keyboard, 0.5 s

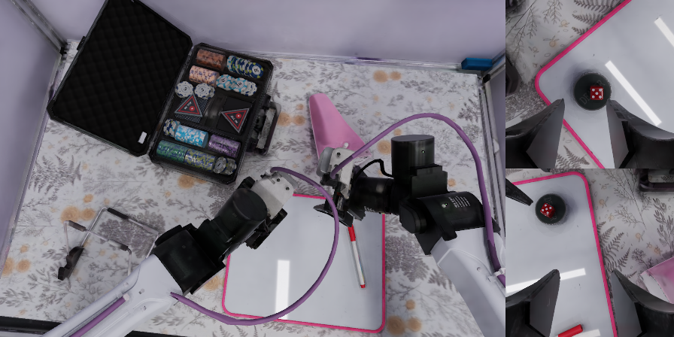R 130 615 128, -77 60 23, 29 1 96, 50. L 10 655 102, 49 72 49, 71 0 -70, 39. Camera 759, 0 96 28, 100 0 0

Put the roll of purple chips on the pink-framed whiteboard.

R> a96 f10 w82 x5 L> a47 r25 w5 q7
